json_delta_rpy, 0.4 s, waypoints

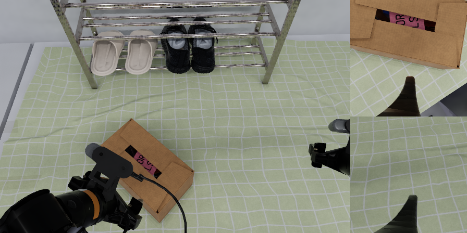R 267 -324 210, 65 -9 -76, -13 -99 0, 80. L 167 153 243, 40 -25 -88, -54 -84 0, 74. Camera 6 50 777, 54 -2 -84, -3 -100 0

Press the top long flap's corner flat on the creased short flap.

{"right": {"position": {"x": 0.2, "y": 0.2, "z": -0.2}}, "left": {"position": {"x": 10.3, "y": 56.9, "z": -9.1}, "rotation": {"roll": 0.2, "pitch": -2.2, "yaw": 12.6}, "grip": 0.80}}
